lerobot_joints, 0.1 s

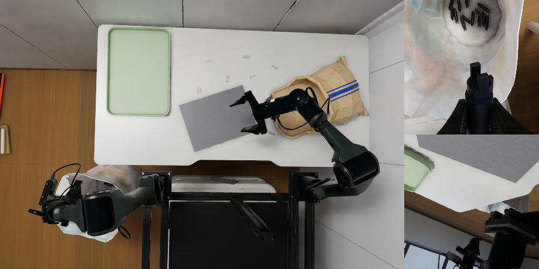R joints 25 107 -67 57 60 47, 262 0 176, -17 74 -66, -84 -46 -30, 99. L joints 101 101 -50 5 40 21, -64 602 81, -9 8 -99, 96 -24 -10, 15. Camera 160 190 1116, 4 -6 -100, 2 -100 6
{"right_j1.pos": 25.0, "right_j2.pos": 107.5, "right_j3.pos": -67.4, "right_j4.pos": 57.4, "right_j5.pos": 60.2, "right_j6.pos": 46.6, "right_grip.pos": 100, "left_j1.pos": 100.7, "left_j2.pos": 101.1, "left_j3.pos": -50.3, "left_j4.pos": 4.8, "left_j5.pos": 39.9, "left_j6.pos": 20.6, "left_grip.pos": 15}

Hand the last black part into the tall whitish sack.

{"right_j1.pos": 24.6, "right_j2.pos": 107.4, "right_j3.pos": -67.1, "right_j4.pos": 56.1, "right_j5.pos": 61.4, "right_j6.pos": 46.1, "right_grip.pos": 100, "left_j1.pos": 103.5, "left_j2.pos": 102.3, "left_j3.pos": -52.4, "left_j4.pos": 5.7, "left_j5.pos": 39.5, "left_j6.pos": 22.3, "left_grip.pos": 0}
